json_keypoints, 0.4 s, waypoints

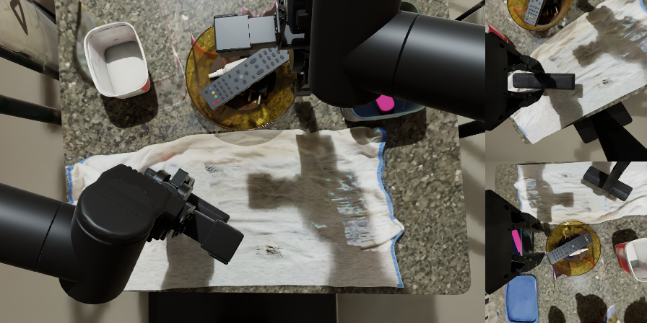R 473 -87 126, -4 1 -100, 100 8 -3, 55. L 252 112 64, -2 0 -100, -87 50 1, 43. Camera 287 -3 857, 4 0 -100, 1 -100 0
{"right": {"points": [477.6, -88.3, 246.3, 435.8, -90.2, 127.7, 511.0, -84.5, 125.1]}, "left": {"points": [254.3, 112.7, 184.1, 224.4, 127.9, 64.6, 279.5, 96.3, 63.7]}}

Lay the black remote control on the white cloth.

{"right": {"points": [495.7, -13.5, 238.7, 454.3, -38.6, 121.6, 523.1, 4.8, 116.4]}, "left": {"points": [245.2, 115.5, 140.2, 219.0, 128.7, 21.0, 263.8, 102.7, 19.6]}}
